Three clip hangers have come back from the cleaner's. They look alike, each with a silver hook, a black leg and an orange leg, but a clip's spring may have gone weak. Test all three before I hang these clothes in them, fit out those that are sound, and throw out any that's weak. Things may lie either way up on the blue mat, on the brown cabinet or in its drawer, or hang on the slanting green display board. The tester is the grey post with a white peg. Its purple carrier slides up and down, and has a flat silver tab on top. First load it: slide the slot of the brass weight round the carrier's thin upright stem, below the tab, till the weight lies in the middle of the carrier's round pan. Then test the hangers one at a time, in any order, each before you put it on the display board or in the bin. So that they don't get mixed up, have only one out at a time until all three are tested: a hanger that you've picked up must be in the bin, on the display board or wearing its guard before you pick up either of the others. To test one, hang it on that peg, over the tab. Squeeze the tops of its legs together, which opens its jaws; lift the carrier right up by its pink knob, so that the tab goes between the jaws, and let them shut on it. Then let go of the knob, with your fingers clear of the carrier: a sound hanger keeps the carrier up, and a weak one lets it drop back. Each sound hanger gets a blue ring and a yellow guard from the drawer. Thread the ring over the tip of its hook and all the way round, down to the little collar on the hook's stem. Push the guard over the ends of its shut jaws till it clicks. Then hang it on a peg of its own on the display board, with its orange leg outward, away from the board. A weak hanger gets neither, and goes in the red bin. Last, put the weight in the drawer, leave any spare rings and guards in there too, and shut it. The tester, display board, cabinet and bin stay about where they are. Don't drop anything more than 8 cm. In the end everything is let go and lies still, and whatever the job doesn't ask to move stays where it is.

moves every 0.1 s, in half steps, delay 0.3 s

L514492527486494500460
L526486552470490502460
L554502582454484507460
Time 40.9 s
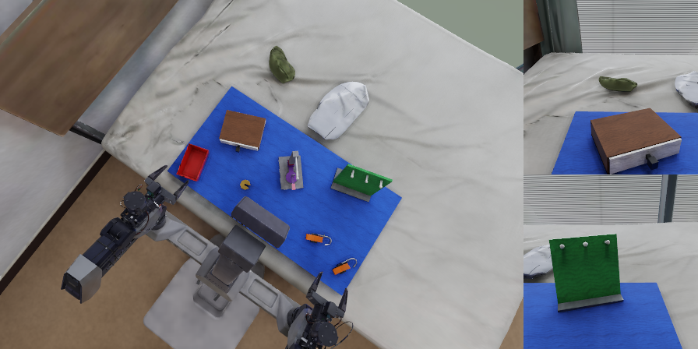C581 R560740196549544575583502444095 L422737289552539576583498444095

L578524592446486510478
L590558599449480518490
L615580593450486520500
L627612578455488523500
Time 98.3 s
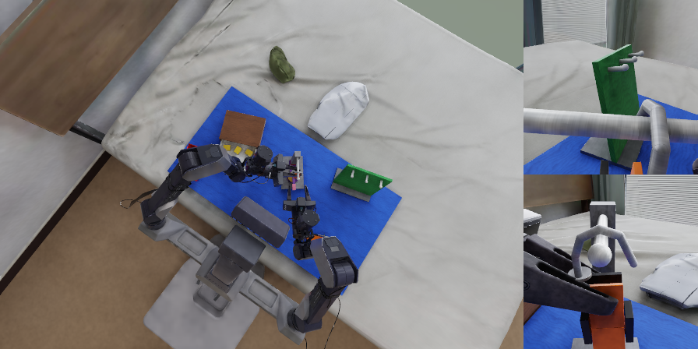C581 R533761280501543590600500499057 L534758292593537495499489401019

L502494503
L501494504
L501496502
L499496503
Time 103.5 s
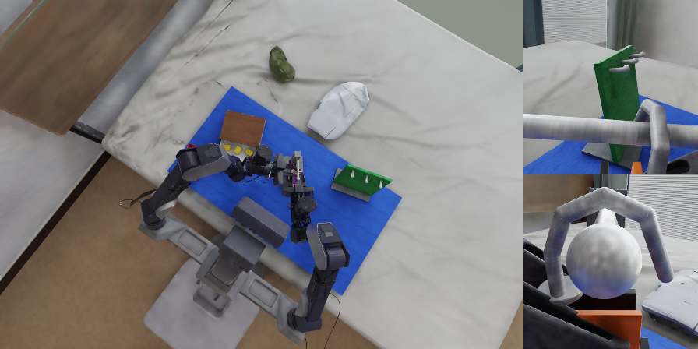C581 R533765295502537593600494500037 L534757293593537495499489401019

R503496498 L497506499
R503498498 L496506498
R504496499 L496508498
R503496501 L498506497
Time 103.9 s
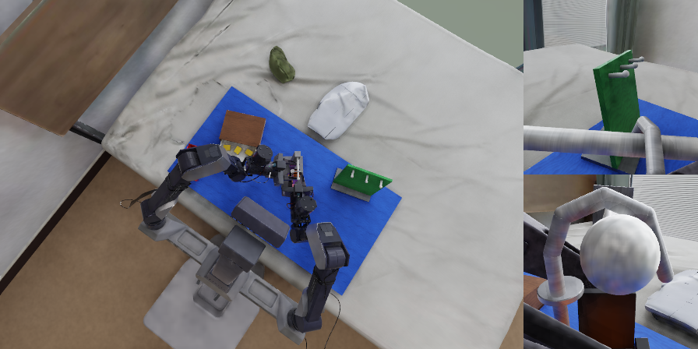C581 R532766295501537593600494501037 L534756293593536495499489401051

R503496501 L499506498
R503496501 L472498498
R504496499 L446488499
R503484498 L417478503501500504500
R501472494 L404472508502502503500
R501478470498502501490 L396514528514510517500
R500476451498502501490 L394560547525518533500
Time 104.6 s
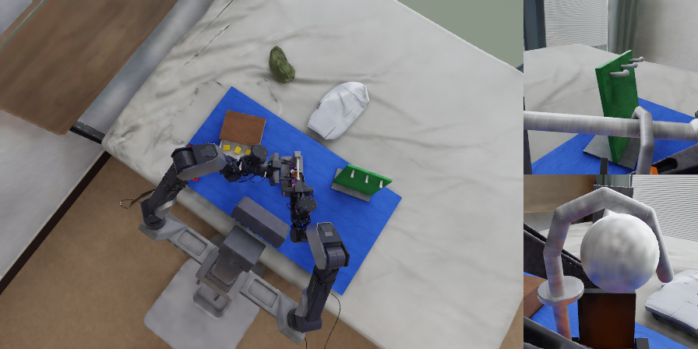C581 R532766295501537593600494501037 L528755293593536496500489401051

R499482435498500501490 L392588558526522541500
R500480432498500501490 L390590559520524540500
R493478430493494490490 L387588558516526537500
R487468431491488480490 L386586557513530537500
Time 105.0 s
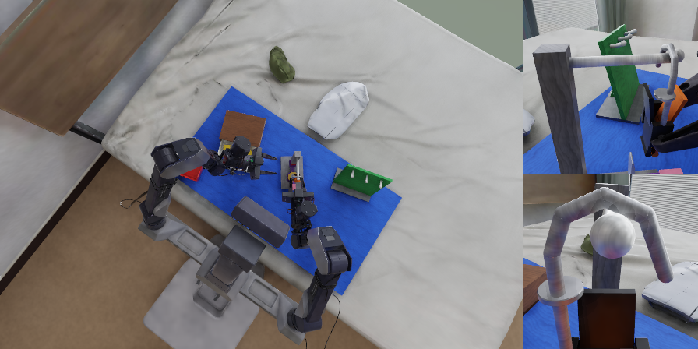C581 R533765288502541591600493501037 L509759299587549492490502401051

R475448467504480463490 L386584549506534537500
R466436499516472453490 L387580544499536534500
R459438518521470449490 L408562532493532525500
R460442520520470448490 L424550521488526518500
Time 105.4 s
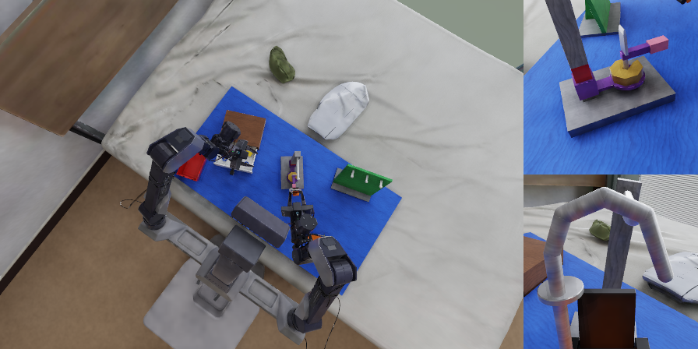C581 R531763274501547589598482508037 L488775309569570482466511407051

R461442524520472445490 L457530508490514510500
R464442525520474445490 L481516501492502506500
R463446528521476446490 L495506496
R464448529523476445490 L499502496
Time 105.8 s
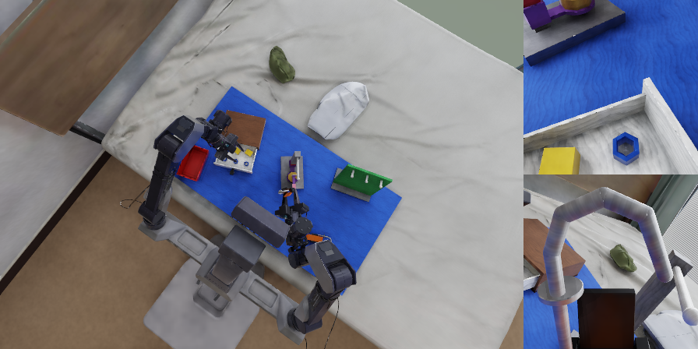C581 R524754276497538592579444526037 L472785315553579468445503417051

R468452534522478444490 L498502494
R471454535522478444490 L498502494
R473458538522480444490 L498502494
R475460541522482444490 L498502494
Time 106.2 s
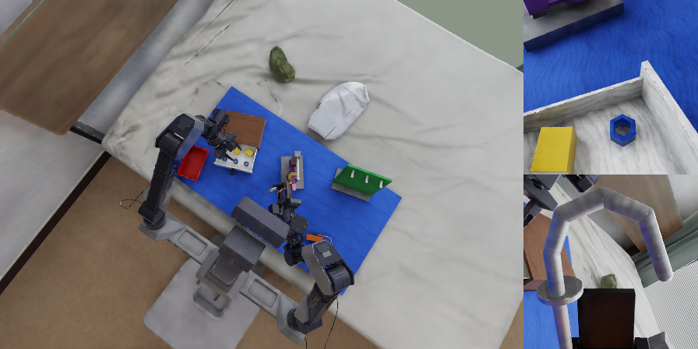C581 R518745281494528596543414528037 L470786316552579467445501416051

R480460548522484444490 L498502494
R482460551524484443490 L497502495
R486460553525486444490 L498502497
R490464556525488444490 L499502496
